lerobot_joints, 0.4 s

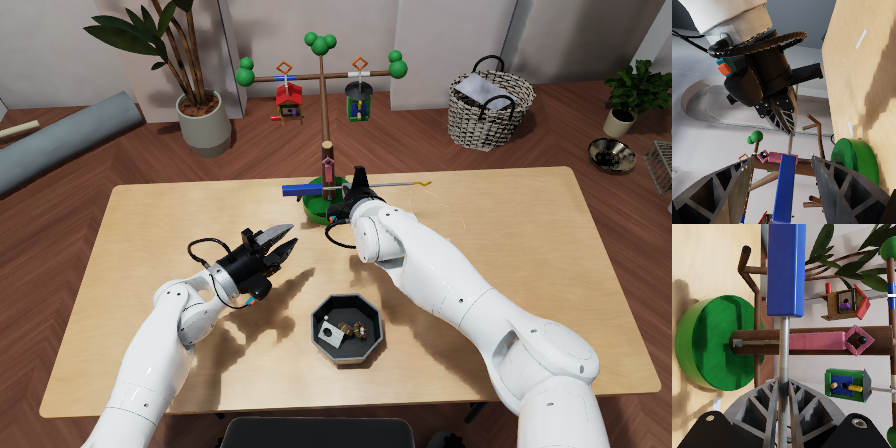R joints -36 -71 24 -66 -24 24 20, 672 -20 148, 81 30 -50, 52 2 85, 4. L joints 78 -63 -72 -80 56 -35 0, 551 86 163, 68 -73 -3, -13 -7 -99, 40. Camera 5 -15 974, 57 1 -82, 1 -100 -1
{"right_j1.pos": -36.0, "right_j2.pos": -71.0, "right_j3.pos": 23.6, "right_j4.pos": -65.8, "right_j5.pos": -23.9, "right_j6.pos": 23.7, "right_j7.pos": 19.6, "right_grip.pos": 5, "left_j1.pos": 77.6, "left_j2.pos": -62.7, "left_j3.pos": -71.8, "left_j4.pos": -79.7, "left_j5.pos": 55.6, "left_j6.pos": -34.8, "left_j7.pos": -0.1, "left_grip.pos": 49}

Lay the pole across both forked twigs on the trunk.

{"right_j1.pos": -35.7, "right_j2.pos": -76.1, "right_j3.pos": 24.7, "right_j4.pos": -59.0, "right_j5.pos": -23.7, "right_j6.pos": 23.8, "right_j7.pos": 16.2, "right_grip.pos": 0, "left_j1.pos": 77.7, "left_j2.pos": -61.9, "left_j3.pos": -72.2, "left_j4.pos": -79.0, "left_j5.pos": 55.2, "left_j6.pos": -35.7, "left_j7.pos": 0.2, "left_grip.pos": 50}
